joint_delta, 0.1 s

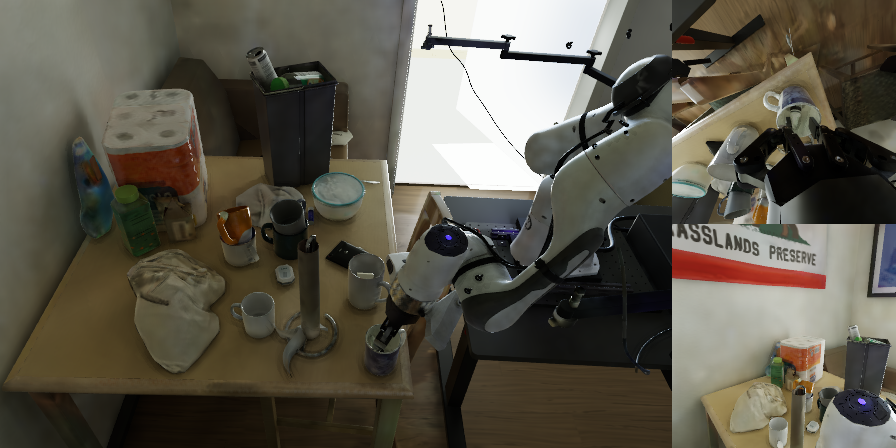R joints -74 -41 120 -132 43 150 43, 426 322 98, 22 -12 -97, 49 87 0, 37. Camera 529 982 1000, 1 -75 -66, -100 -3 2

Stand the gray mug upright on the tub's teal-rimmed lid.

R590561376467416446477499
